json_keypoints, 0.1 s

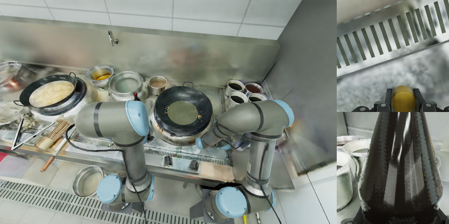R 563 -518 181, 52 -79 -34, -84 -55 0, 78. L 400 208 15, 0 0 -100, 37 93 0, 30. Camera -109 11 1011, 63 4 -77, 9 -100 2
{"right": {"points": [501.6, -423.4, 221.7, 604.6, -491.0, 181.3, 522.4, -544.8, 181.3]}, "left": {"points": [399.6, 208.6, 134.7, 409.2, 231.6, 14.6, 390.6, 185.0, 14.7]}}

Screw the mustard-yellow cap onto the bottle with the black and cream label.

{"right": {"points": [501.5, -423.3, 221.9, 587.5, -502.1, 181.3, 539.3, -533.6, 181.3]}, "left": {"points": [399.1, 208.5, 137.0, 403.2, 217.5, 16.9, 395.7, 198.6, 17.0]}}
